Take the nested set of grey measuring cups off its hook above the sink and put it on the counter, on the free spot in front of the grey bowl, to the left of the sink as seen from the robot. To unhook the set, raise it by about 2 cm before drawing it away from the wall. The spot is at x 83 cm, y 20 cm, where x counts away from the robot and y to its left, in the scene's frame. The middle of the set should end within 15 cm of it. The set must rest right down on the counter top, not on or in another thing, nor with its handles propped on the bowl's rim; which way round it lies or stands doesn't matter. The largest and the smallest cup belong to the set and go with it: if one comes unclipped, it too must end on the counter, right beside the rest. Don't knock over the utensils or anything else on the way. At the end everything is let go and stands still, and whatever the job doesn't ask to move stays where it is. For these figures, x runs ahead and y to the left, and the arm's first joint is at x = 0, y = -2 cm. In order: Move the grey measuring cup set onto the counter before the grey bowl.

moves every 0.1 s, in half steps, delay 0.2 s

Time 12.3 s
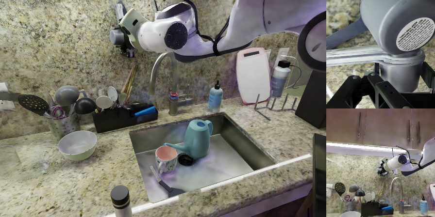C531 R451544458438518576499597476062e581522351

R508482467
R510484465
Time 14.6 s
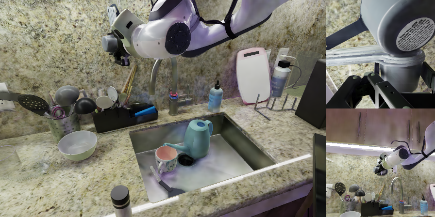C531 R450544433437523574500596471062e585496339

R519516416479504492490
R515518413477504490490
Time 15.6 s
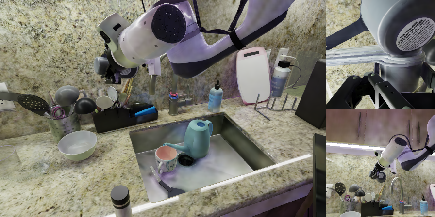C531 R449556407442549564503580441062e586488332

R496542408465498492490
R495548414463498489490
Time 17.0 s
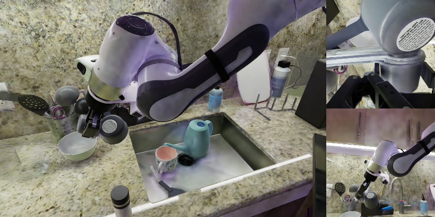C531 R441589369451585520507527404062e582499339

R464570461460498497490
R465564465462498497490
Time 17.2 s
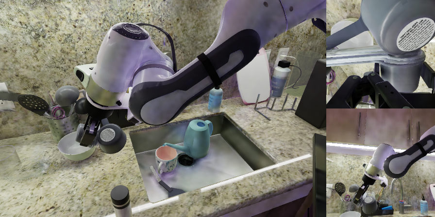C531 R440595366453587512507517402062e580504341

R467568470464498498490
R468574474466498498490
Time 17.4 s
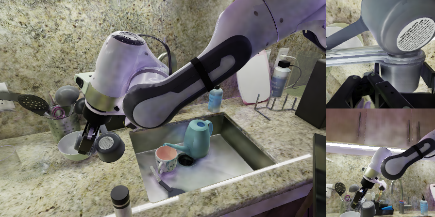C531 R439601363454589504507508401062e579509343

R470576474468498498490
R473558481474498499490
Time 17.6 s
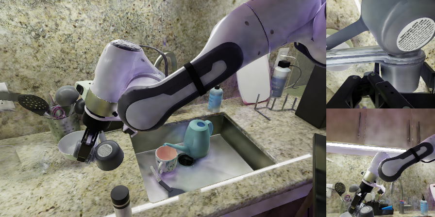C531 R438607361455589497506500400062e577515345

R474550485480498500490
R476540488484498501490
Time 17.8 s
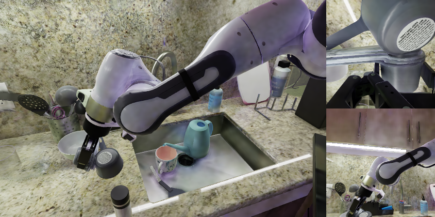C531 R437613360456589490506492400062e576521346

R478534486486498502490
R478528486487498502490
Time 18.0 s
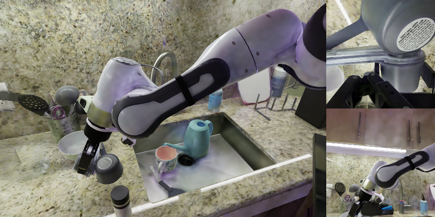C531 R436618359457589486506487401062e575526346

R480524486489498502490
R482518487492498501490
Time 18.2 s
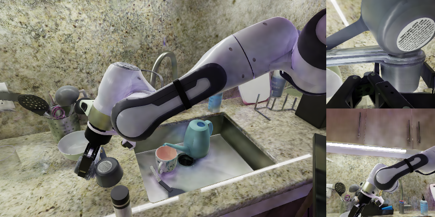C531 R436621359457589484505484401062e574529346

R484514487494496501490
R484512487494496501490
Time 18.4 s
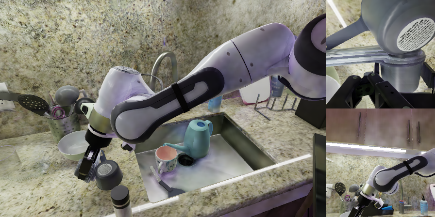C531 R436623359457588482505482402062e574531346

R484510487494496501490
R484510489494496501490
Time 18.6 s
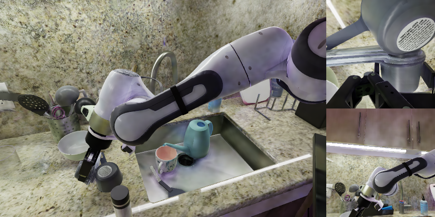C531 R435625359457588481505481402062e573533346

R486506489494496501490
R486500489496496501490
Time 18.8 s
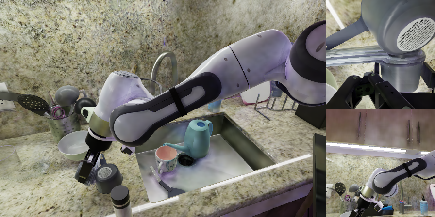C531 R435627358457588480505480402062e573534345

R486496489
R488494490
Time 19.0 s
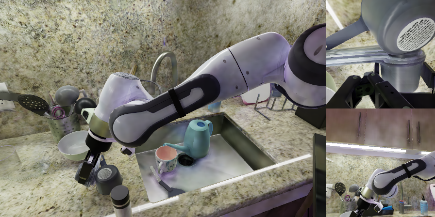C531 R435628358457588480505480402062e572535345

R488492490
R490492490
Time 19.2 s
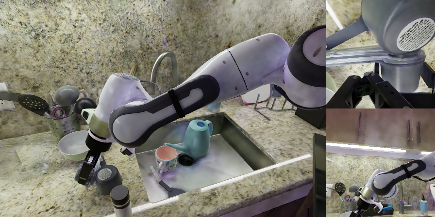C531 R435628358457588479505480402062e572536345

R490492490
R490494488
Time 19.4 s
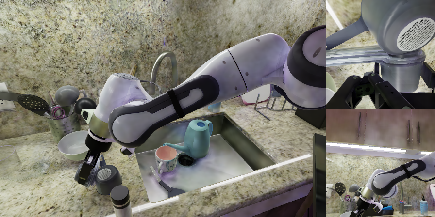C531 R435628358457588480505480402062e572536345

R490494488
R490494488
R490494488
R490494488
R491494492
R493496495
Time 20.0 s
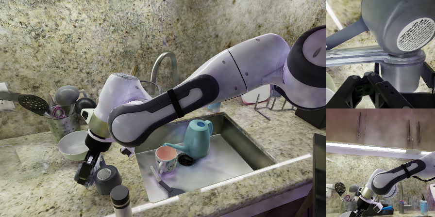C531 R434628358457588479505479402062e572536345

hold
hold
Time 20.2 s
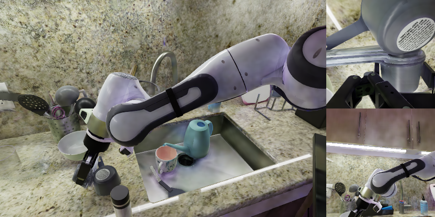C531 R434627357457587478506478403062e572536344

R501504504
R501504504
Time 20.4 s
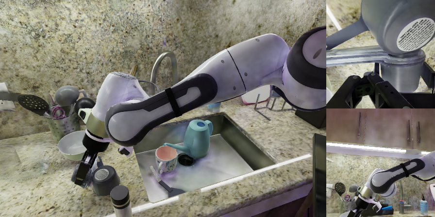C531 R433627357457587478507478403062e571536344

R501502504
hold
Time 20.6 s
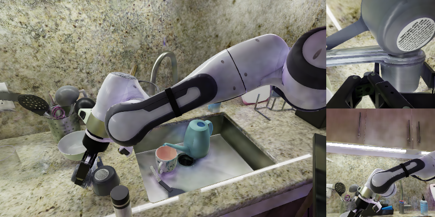C531 R433627357457587477507478403062e571536344

hold
hold
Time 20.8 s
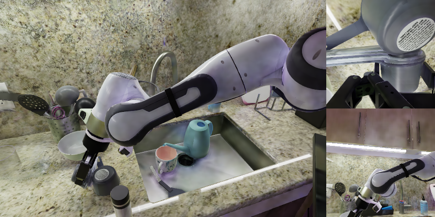C531 R433627357457587477507478403062e571536344

R502506500
R504514501
R504518501
R504520501
R502522502
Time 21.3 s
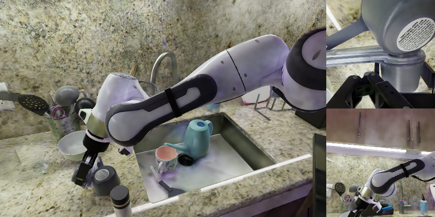C531 R433627357457587477507478403062e571537344

R499520504
R499520504
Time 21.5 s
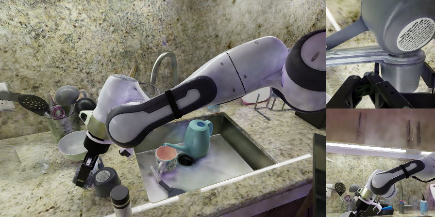C531 R434629356457587477507478403062e571537344

R499520504
R497516504
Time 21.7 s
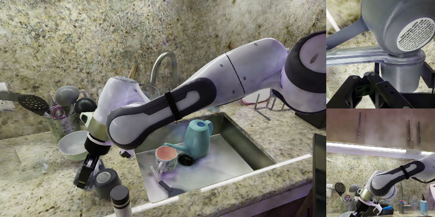C531 R434630356458588477507477403062e571538344

R497516506
R495518505
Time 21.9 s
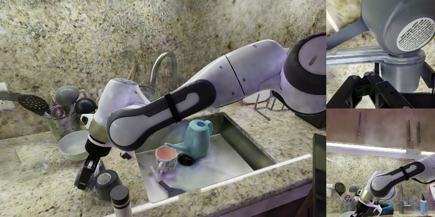C531 R435632356458588476507477403062e571539344

R495514505
R495514505
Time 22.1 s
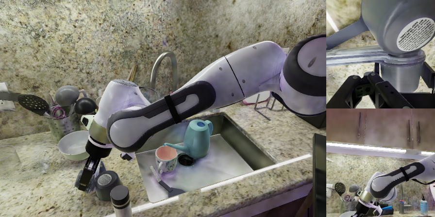C531 R435633356458588476507477403062e571539344

R495514505
R495516505
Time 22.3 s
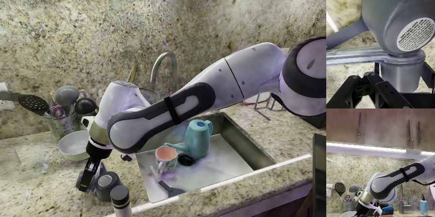C531 R435634356459588476507477403062e571540343

R497522506
R500500500500500500490
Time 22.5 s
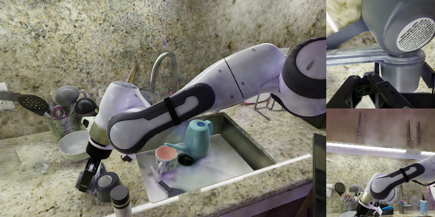C531 R435634356459588476507477403062e571540343

hold
hold
hold
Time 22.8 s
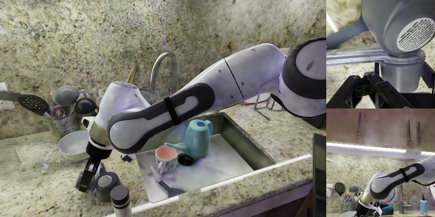C531 R435634356458588476507477403062e571540343

R502502502502500500526
R502502502502500500526
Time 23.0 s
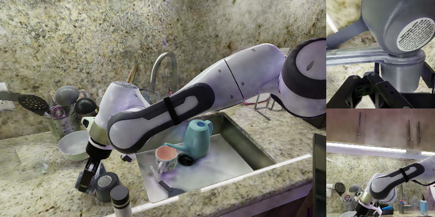C531 R435634356458588476507476403062e571540343

R502500502502500500526
R502500502500500500519
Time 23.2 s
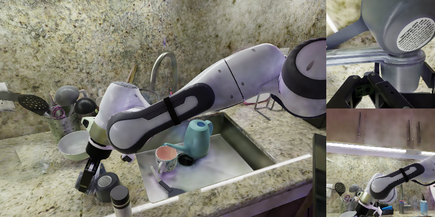C531 R435634356458588476507476403065e571540343

R502500502500500500510
hold
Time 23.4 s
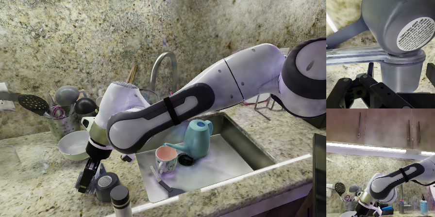C531 R435634356458588476507476403082e571540343

hold
hold
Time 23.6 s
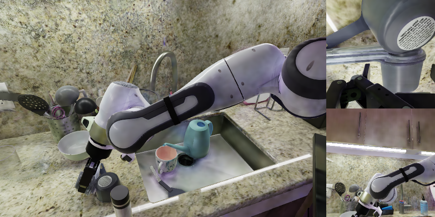C531 R435634356458587475507476403088e571540343

R502504500
R502504500
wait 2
R506470501
R510438504
R519410509
R529390509
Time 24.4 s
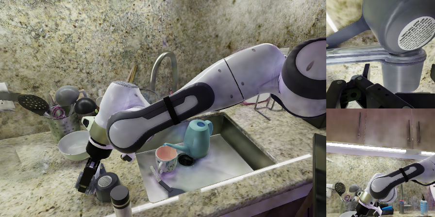C531 R434633356458587476507477403088e571540343

R545384508
R557386508
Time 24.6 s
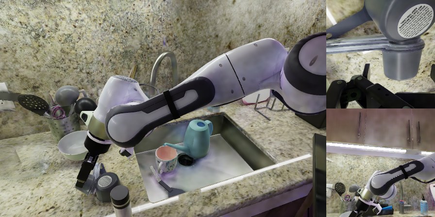C531 R433628358457587476507477403088e571537344

R568392508499500494500
R574398509499500494500
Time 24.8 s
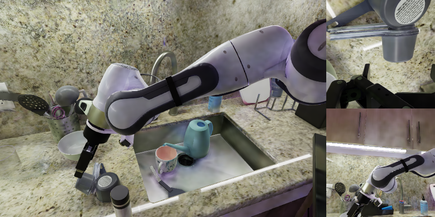C531 R434619360456587477508478403088e573531345

R563430499499500494500
R552460491499502494500
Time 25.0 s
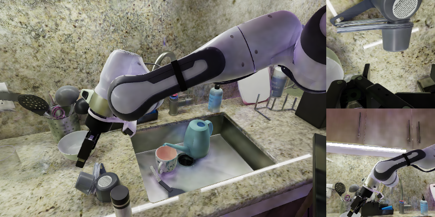C531 R436611362456587477508478403088e576525347

R538484482497502493500
R528494479
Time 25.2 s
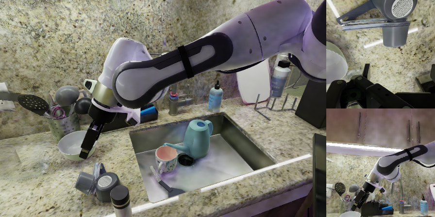C531 R440606364457587477508478403088e579520348

R522496481
R519492487
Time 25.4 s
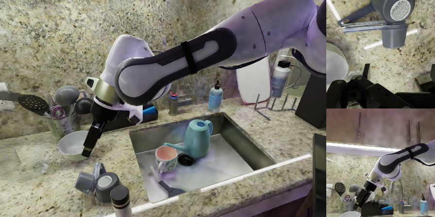C531 R441605363457587477508478403088e580519349

R518488491
R518488491
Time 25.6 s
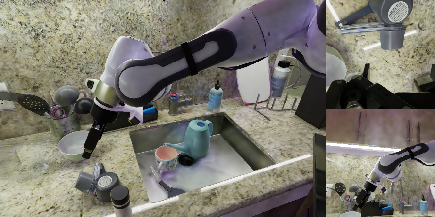C531 R441606363458587476508477403088e580519349

R518488491
R518488491
R518488491
R518488491
R516488491
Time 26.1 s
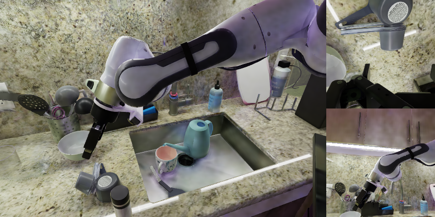C531 R442606363458587476508477403088e580518349

R514490492
R509496494
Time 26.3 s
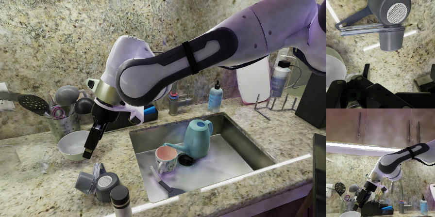C531 R442605362458588476507477403088e581518349

R503500496
hold
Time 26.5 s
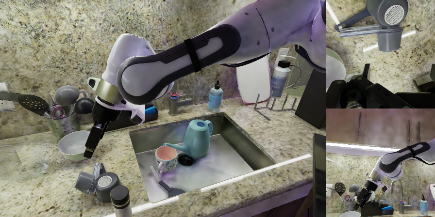C531 R444604362459588476507476403088e582516350

R496502499
R496502499
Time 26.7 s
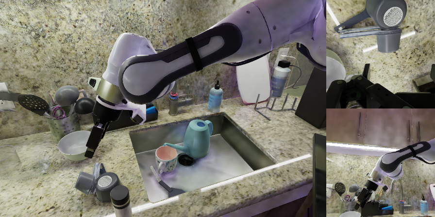C531 R444604361459588476506476403088e582515350

R496502501
R494500501
R494500501
R494500501
R494500501
R494500501
R494500501
R494500501
R494500501
R494500501
R494500501
R496502501
R496502501
R496502501
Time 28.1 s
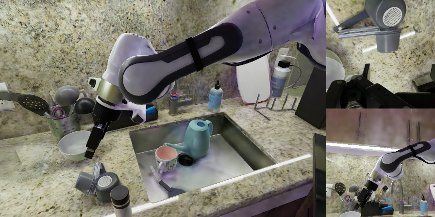C531 R444604361459588476507476403088e582515350

R498504502
R498504502
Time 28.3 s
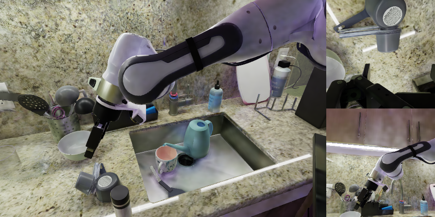C531 R444604361459588476506476403088e582515350

done
